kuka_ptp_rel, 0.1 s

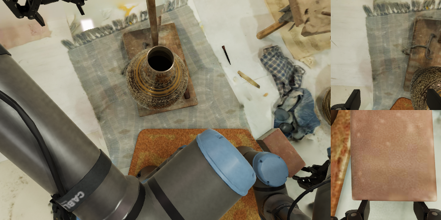R joints -179 -76 -146 -62 98 -114, -92 -448 50, 16 22 -96, 40 -91 -14, 61. L joints -61 -97 -60 -114 91 19, 512 349 481, -1 0 -100, 18 -98 0, 88. Camera 196 208 932, 12 -12 -99, -19 -98 10

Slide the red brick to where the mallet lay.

R: PTP_REL {A1 1.95, A2 1.22, A3 -0.86, A4 -0.15, A5 0.35, A6 1.58}
R: GRIP(60.4)
